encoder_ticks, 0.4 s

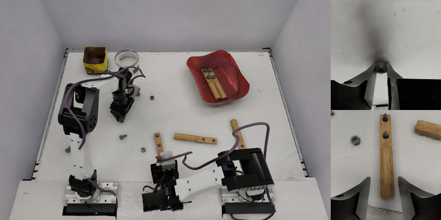R joints 97 108 54 -30 65 87, 88 25 55, 88 18 -44, 19 -98 -1, 47. L joints -15 120 81 -50 1 13, 331 221 14, -2 0 -100, -41 -91 1, 19. Camera -164 18 978, 49 0 -87, -1 -100 0
3154,3274,2665,1707,2783,3041,47,1876,3414,2967,1477,2062,2194,19

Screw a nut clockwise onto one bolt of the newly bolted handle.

3149,3299,2623,1787,2779,3012,48,1876,3414,2967,1477,2061,2194,0
